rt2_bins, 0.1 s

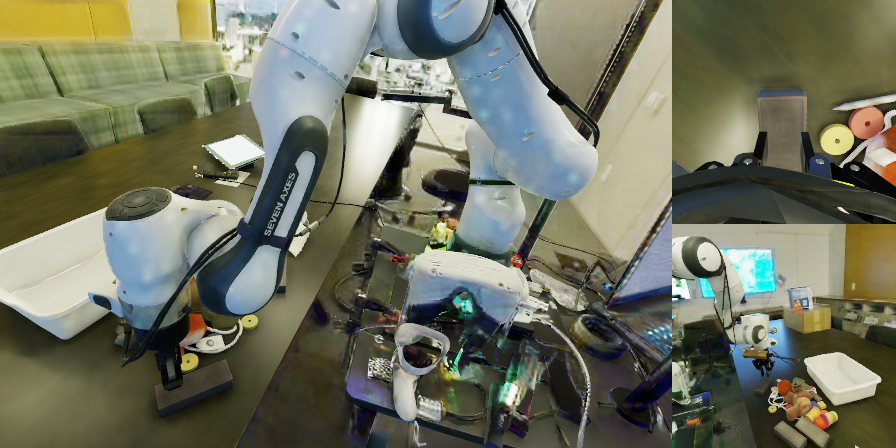R 478 383 73, 2 -1 -100, 73 -69 2, 30. Camera 181 650 622, 17 -84 -52, -95 -28 14

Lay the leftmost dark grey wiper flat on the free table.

0 126 125 128 128 128 129 50
